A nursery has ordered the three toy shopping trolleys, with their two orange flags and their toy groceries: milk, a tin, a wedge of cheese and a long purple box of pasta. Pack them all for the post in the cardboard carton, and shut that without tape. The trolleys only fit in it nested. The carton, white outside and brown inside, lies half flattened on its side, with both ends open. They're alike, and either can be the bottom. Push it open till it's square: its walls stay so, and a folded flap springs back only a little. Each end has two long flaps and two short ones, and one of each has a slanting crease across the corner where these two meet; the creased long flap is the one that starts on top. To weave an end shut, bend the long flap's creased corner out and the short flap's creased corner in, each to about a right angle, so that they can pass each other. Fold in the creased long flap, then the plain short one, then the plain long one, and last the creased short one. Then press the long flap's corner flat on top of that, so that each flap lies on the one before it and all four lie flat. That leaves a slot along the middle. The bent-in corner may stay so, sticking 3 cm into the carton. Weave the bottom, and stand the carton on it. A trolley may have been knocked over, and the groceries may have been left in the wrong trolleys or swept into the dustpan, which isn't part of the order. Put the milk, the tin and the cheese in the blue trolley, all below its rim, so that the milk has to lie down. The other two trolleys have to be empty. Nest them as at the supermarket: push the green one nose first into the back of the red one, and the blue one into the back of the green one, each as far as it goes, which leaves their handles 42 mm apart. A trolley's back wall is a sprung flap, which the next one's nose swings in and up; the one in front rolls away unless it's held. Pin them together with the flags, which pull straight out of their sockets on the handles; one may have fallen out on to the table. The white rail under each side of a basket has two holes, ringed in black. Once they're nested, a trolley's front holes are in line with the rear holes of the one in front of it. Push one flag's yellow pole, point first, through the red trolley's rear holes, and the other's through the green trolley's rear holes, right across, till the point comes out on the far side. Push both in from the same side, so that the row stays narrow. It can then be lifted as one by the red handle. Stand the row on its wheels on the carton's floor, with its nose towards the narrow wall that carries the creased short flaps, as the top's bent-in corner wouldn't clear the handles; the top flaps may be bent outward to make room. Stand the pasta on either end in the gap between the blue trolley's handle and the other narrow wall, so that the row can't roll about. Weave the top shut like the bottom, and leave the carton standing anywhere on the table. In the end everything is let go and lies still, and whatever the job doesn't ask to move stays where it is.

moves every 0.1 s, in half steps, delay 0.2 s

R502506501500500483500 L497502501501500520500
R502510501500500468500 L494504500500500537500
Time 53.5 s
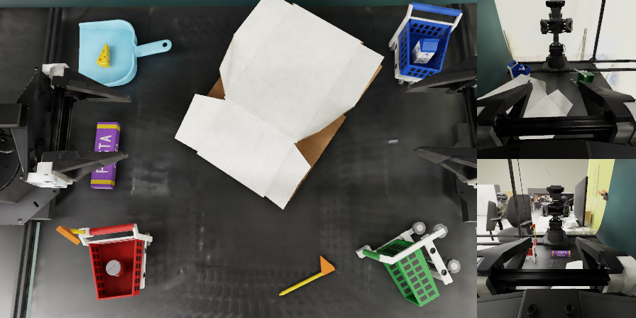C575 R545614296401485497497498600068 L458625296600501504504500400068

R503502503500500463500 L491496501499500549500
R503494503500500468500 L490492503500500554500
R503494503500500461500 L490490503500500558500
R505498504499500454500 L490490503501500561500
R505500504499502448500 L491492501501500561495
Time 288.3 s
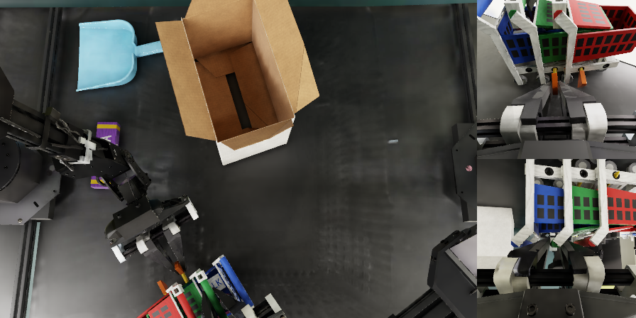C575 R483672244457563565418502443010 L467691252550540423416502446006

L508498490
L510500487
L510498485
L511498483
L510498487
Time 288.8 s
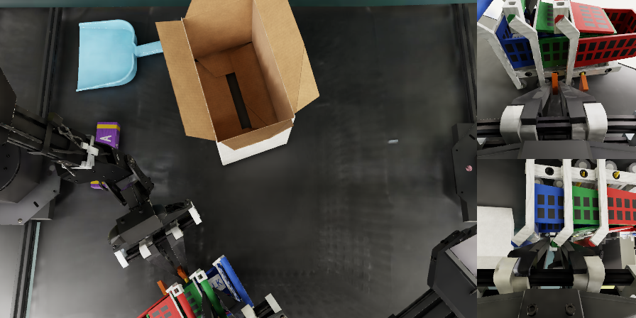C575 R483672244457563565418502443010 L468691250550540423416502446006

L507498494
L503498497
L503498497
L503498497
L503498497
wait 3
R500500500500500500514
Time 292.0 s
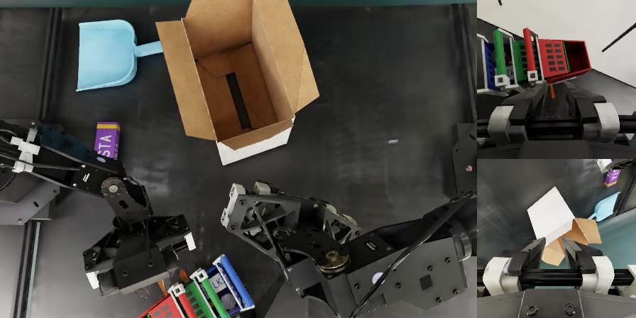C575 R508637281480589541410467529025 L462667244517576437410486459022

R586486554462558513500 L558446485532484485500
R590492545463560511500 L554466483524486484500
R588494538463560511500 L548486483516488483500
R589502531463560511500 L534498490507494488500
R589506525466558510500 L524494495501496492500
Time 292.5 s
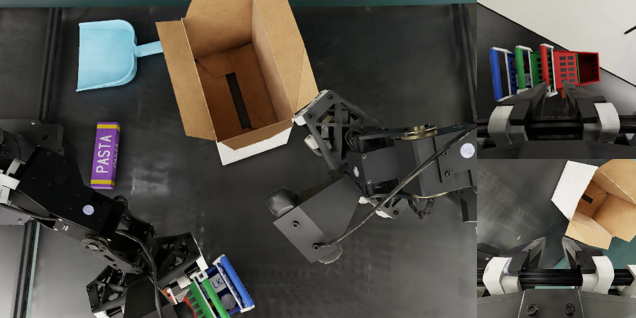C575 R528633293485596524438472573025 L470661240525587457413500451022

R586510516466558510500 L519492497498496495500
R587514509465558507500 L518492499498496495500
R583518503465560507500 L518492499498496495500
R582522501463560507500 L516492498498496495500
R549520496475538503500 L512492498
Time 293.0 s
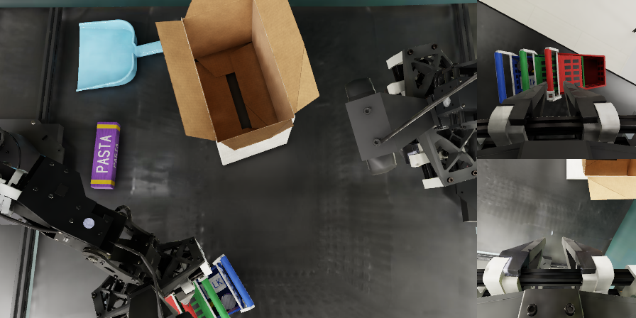C575 R551633298482598504486493599025 L471661239527587459413503450022

R517514494487516499500 L509496499
R497512490495502496500 L506498500
R493512491
R492512493
R494512493
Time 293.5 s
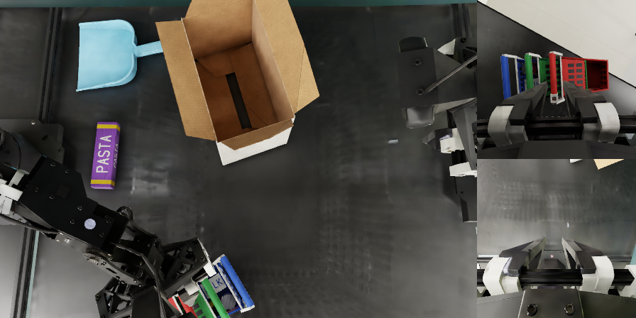C575 R556634298481598499497500600025 L473661239529586458414504449022

R494508493
R495506496
R496504499
hold
hold
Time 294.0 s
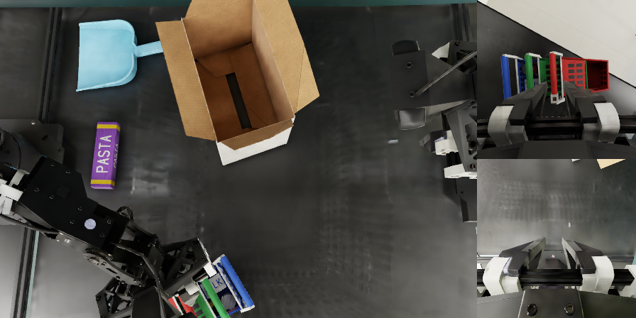C575 R555635298482598499498501600025 L473661239529586458414504449022

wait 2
L503516497
L506532496497498501500
L506534496
L501536496
L499536497
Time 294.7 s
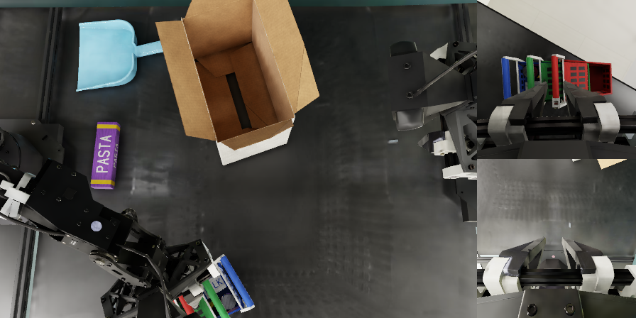C575 R555636298482598498498501600025 L475663238530585457415504448022

L497534497
L494524500
L494522500
L493522495
L493524495
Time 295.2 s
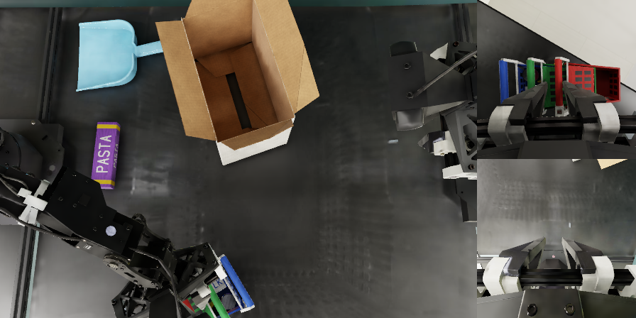C575 R555636298482598498498501600025 L476668237530585457415503447022

L492524493
L492520493
L489514496
L490510498
L487510499501504503490
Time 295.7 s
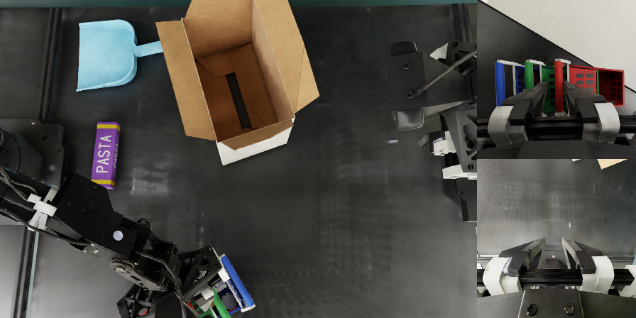C575 R555636298482598498498501600025 L477670236530585458416503447022

L488510497501502503490
L489508500502502501481
L489508500502502501486
L492506499502502501491
L492506499501502503491
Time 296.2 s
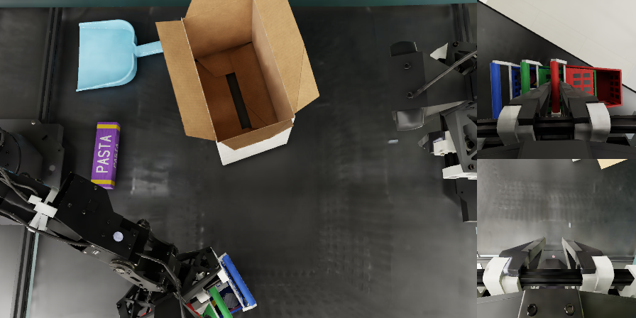C575 R555636298482598498498501600025 L477671236530585457415503447010

L492506499502502501491
L492506499
L493506501
L491506501
L491506501
L494506500
L494476500
L493444501
L498414506
L509392506497496497491
L516382524497488492491
L521380545495482491491
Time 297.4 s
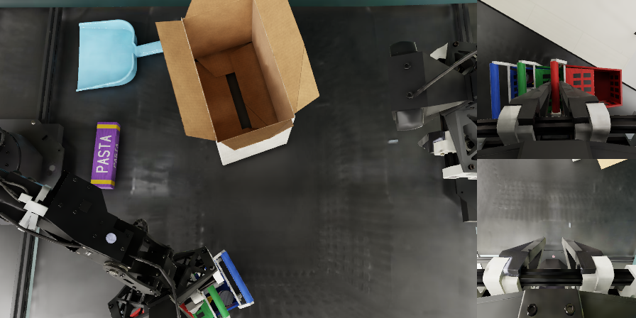C575 R555636298482598498498501600025 L474664237525588460414501448010

L527378573497472490491
L532380593497466490491
L532380601497462490491
L530382603497462490491
L528380602497462490491
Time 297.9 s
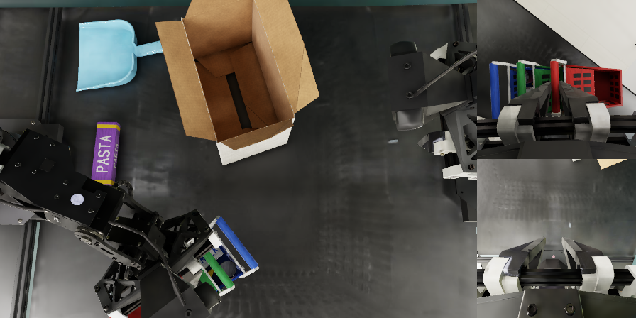C575 R555636298482598498498501600025 L478645250533588465426501433010

L524384600499464491491
L526382601499462491491
L525384603499462491491
L522400595499466491491
L521416588499468491491
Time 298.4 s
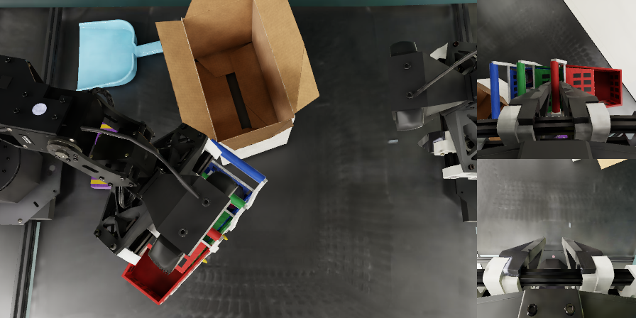C575 R555636298482598498498501600025 L483624273542588477449502414010

L517428576499472491491
L518442578499470491491
L518456585500468494491
L517464580500470494491
L518474583500470494491
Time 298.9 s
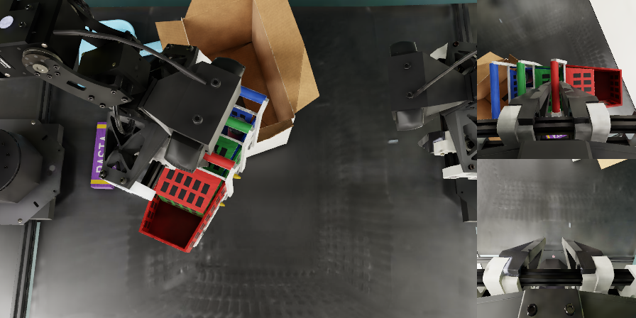C575 R555636298482598498498501600025 L486615288547587486466503406010

L519482585500470496491
L519486587500468496491
L520490590500468494491
L521492588502468494491
L521492588503468493491
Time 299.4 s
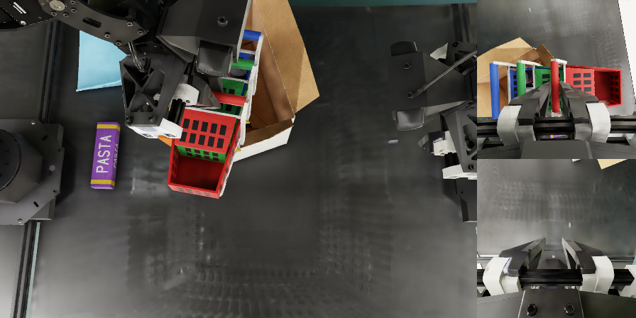C575 R555636298482598498498501600025 L489615305549587496487503401010

L522492591503468493491
L522492591500468494491
L519490585502470494491
L513488564503478493491
L511484552503482493491
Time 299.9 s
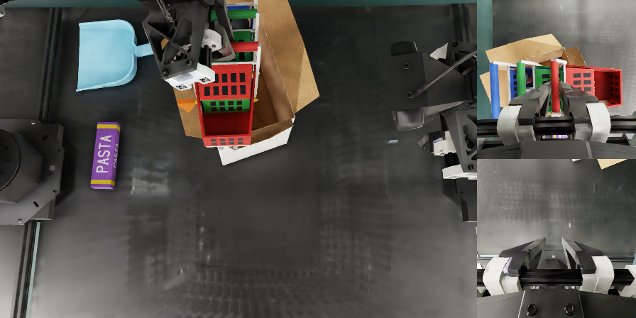C575 R555636298482598498498501600025 L493618322548588507509503400010

L511482548503482493491
L512484546503484493491
L508484544502484494491
L508480538503486493491
L506480533503488493491
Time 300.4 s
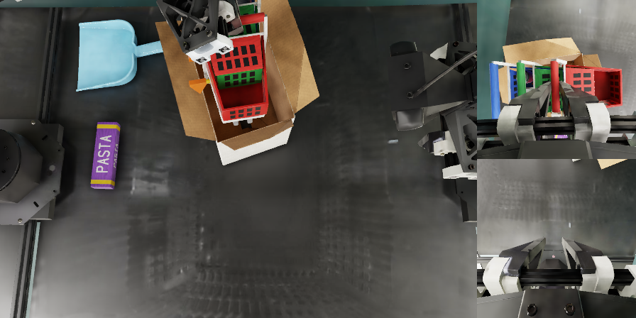C575 R555636298482598498498501600025 L495619330547587513520504402010

L506480528503490493491
L505480530502490494491
L505480530502490494491
L503480529502490494491
L504480523502494494491
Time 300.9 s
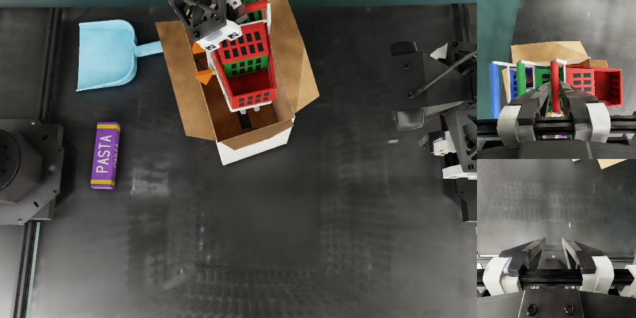C575 R555636298482598498498501600025 L496620334546587516525504403010

L501478518503496493491
L502478512503496493491
L502478512503496493491
L500478511502496494491
L500478511502498494491
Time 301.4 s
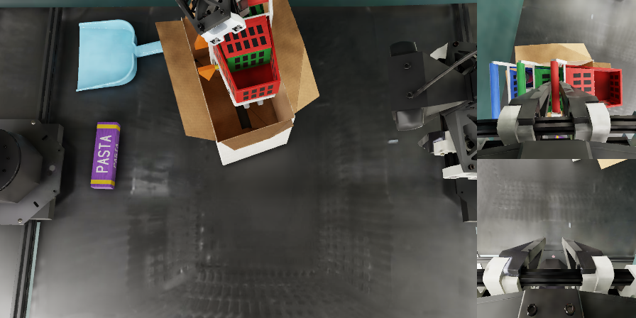C575 R555636298482598498498501600025 L496620336546587516527504404010

L499480508
L499484508
L499486502
L500490500
L498494499
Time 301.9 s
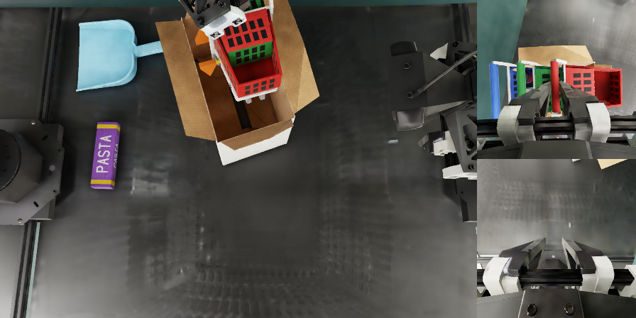C575 R555636298482598498498501600025 L496618337548586518528504404010

L498496499
L498496499
L498496499
L498496499
hold
L500496500
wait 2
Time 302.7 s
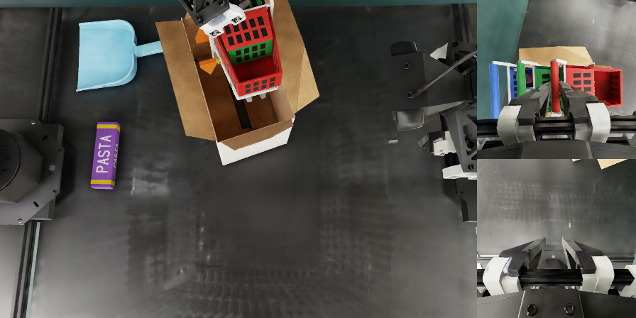C575 R555636298482598498498501600025 L496618337548586518528504404010

hold
L501522498
L500542500
L498566499
L497578497
L497584497
L497586497
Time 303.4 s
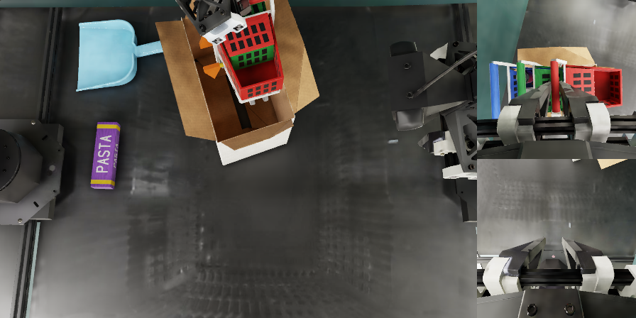C575 R555636298482598498498501600025 L497626338549585518529504404010

L495584496
L495584496
L496586494
L496588494
L497592492
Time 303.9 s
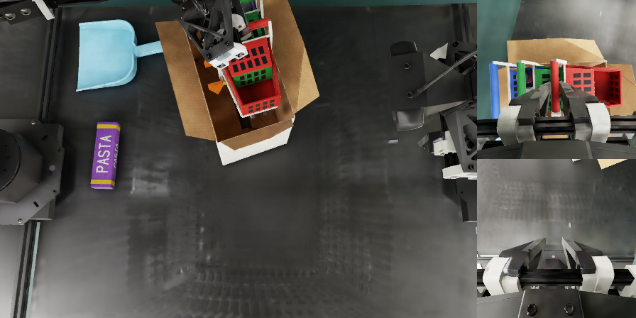C575 R555636298482598498498501600025 L497641338550584519529504404010

L497596490498502506491
L496602488497502507491
L497600486497502507491
L497582486497502507491
L497572486497502507491
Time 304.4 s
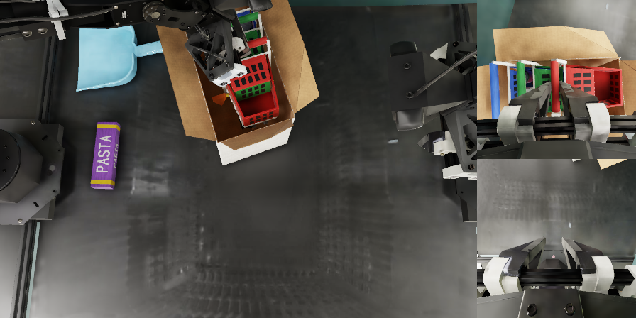C575 R555636298482598498498501600025 L497654338551584520530504405010

L497568486497502507491
L497564486496502509491
L495560485496502509491
L495554485497502507491
L494552487497502507491
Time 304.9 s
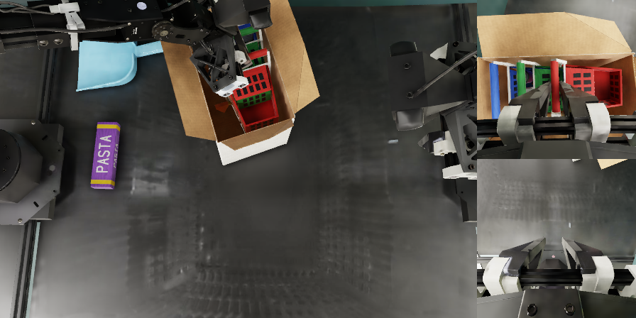C575 R555636298482598498498501600025 L497661338551584520530504405010

L494552487497502507491
L494552487496502509491
L493554486496502509491
L493548486496502509491
L491546485496502509491
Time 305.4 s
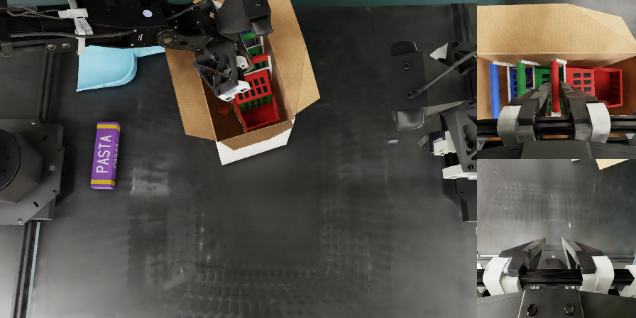C575 R555636298482598498498501600025 L498665338552583520530504405010

L491542485496502509491
L491540485496502509515
L491538485496502509515
L491538485496502509511
L491532485497502507500
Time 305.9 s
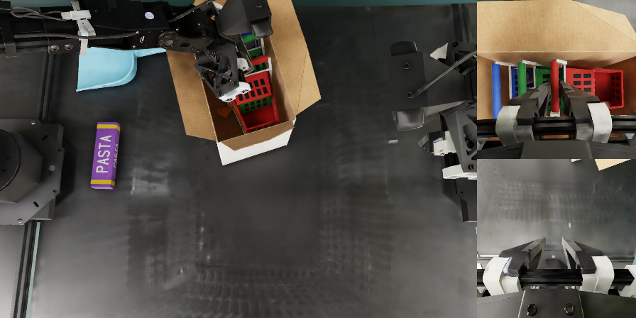C575 R555636298482598498498501600025 L498667337551584520530504405022

L495520491
L496512494
L497506497
hold
hold
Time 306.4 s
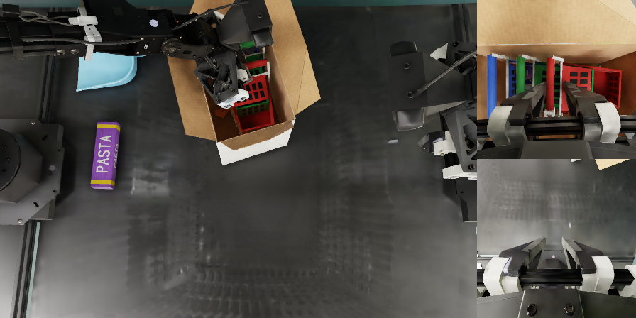C575 R555636298482598498498501600025 L497670336549585519529504404023

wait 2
L500500494
L502500490
L503500486
L503500482
L503498482
L506496481
L504496484
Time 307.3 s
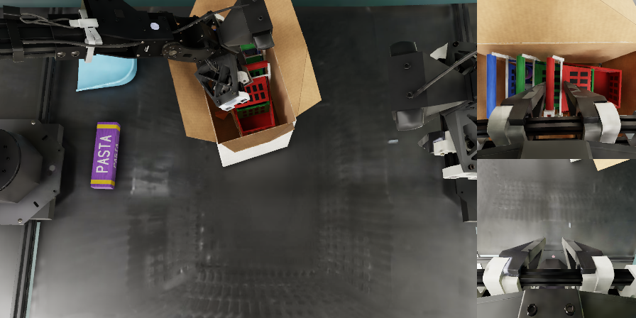C575 R555636298482598498498501600025 L497670335549585519530504405023

L503496486
L501498492
L499498497
hold
hold
hold
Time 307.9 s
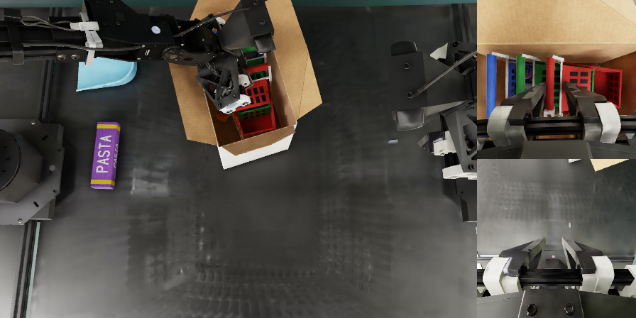C575 R555636298482598498498501600025 L497670334549585519530504405023

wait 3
L500492500
L502486501
L506486500
L512488503
L516488502
L520490504
L519490501
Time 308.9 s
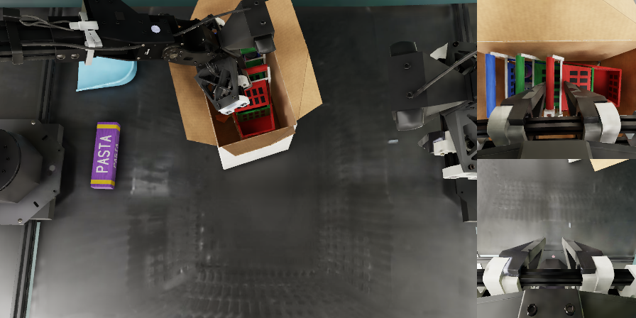C575 R555636298482598498498501600025 L497670334547586518529504404023

L516492498
L515490495
L515492491
L516492492
L515492491
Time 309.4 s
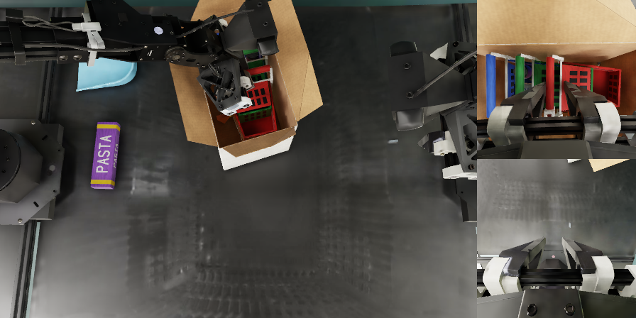C575 R555636298482598498498501600025 L498670333547586518529504404023

L514492493
L512492496
L513492499
L513492501
L512492503
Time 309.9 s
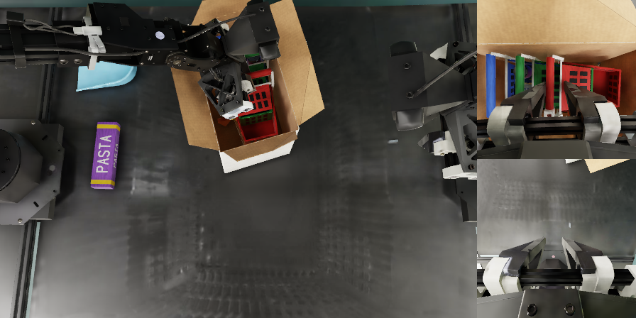C575 R555636298482598498498501600025 L498670332547586518528504404023

L511492504
L510492508
L506492511
L504492510
L504492510
L504492512
L504492512
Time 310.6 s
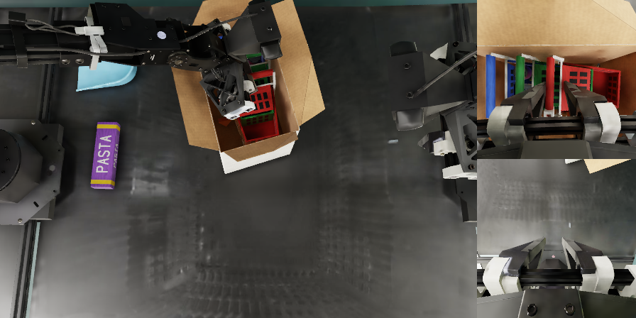C575 R555636298482598498498501600025 L499670331548586518529504404023

L504492512
L503494510
L501496509
L500500506
L500498504
L499500504
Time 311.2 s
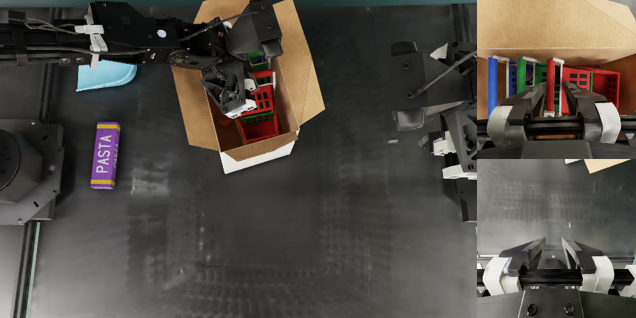C575 R555636298482598498498501600025 L500669332549586518528504404023

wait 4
L501504503
L503504503
L506506507499500502494
L506508507499500502494
L503506508499500502488
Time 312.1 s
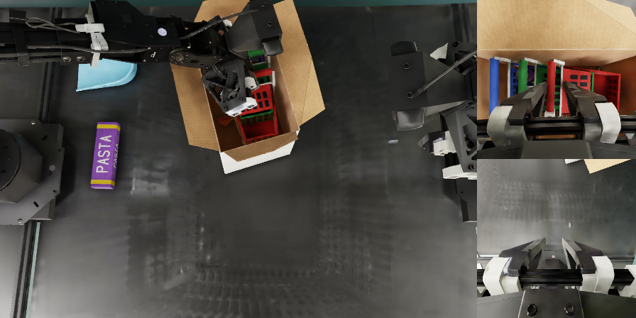C575 R555636298482598498498501600025 L500669333549586518529504404021

L499504508500500500490
L498502506500500500495
hold
L498502499500500500490
L500502500500500500490
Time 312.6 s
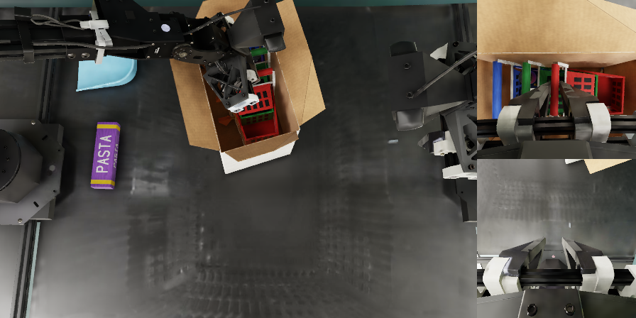C575 R555636298482598498498501600025 L501670334548586518529504404010

L498502499500500500490
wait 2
L496494499
L496488499
L496486494
L499480491
L502480484
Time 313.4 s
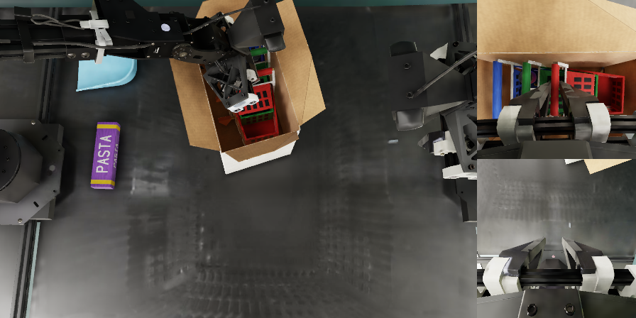C575 R555636298482598498498501600025 L500670334548586518529504404010

L504480480
L506484481
L506488481
L505492483
L504496484
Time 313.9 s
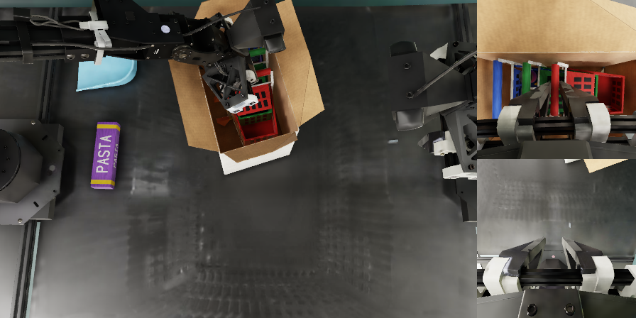C575 R555636298482598498498501600025 L500670334547586519529505405010

L502498484
L502498486
L502498486498502499514
L500498485
L500498485498502499512
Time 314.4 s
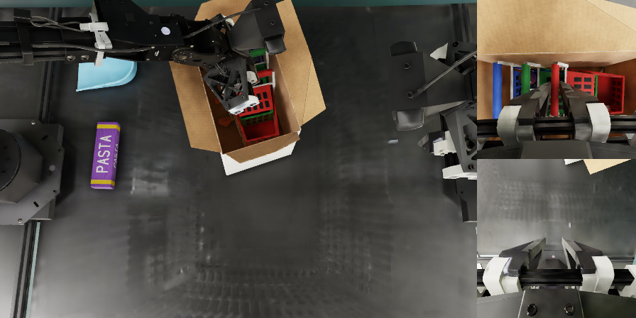C575 R555636298482598498498501600025 L501669334548586519530505405016

L499496487
L499496491
L500494496
L500494496
L499496497
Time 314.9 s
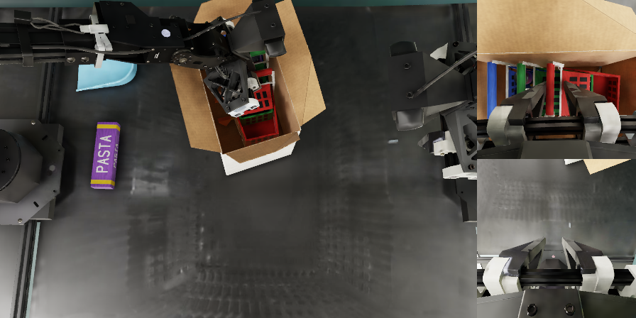C575 R555636298482598498498501600025 L501670332548586518529504404023

hold
hold
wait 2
L497500512
L495496522
L492498529
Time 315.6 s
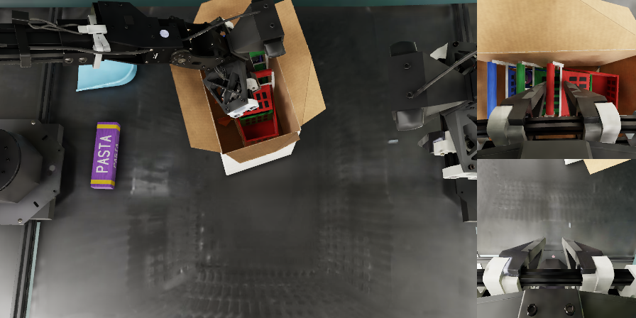C575 R555636298482598498498501600025 L500669332549586518528504404024

L492498529
L494498530
L495498528
L496498526
L495498528
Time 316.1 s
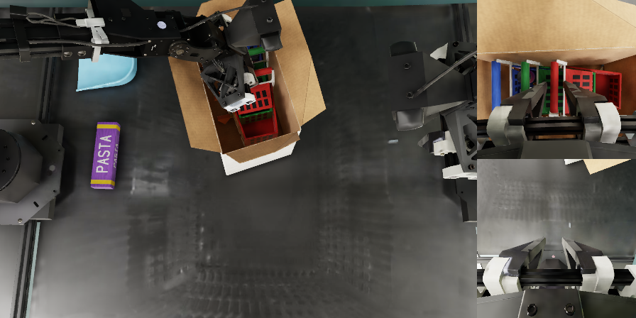C575 R555636298482598498498501600025 L499669335549586517527504404024

L497498525
L499498519
L500488511
L500478504
L499450504
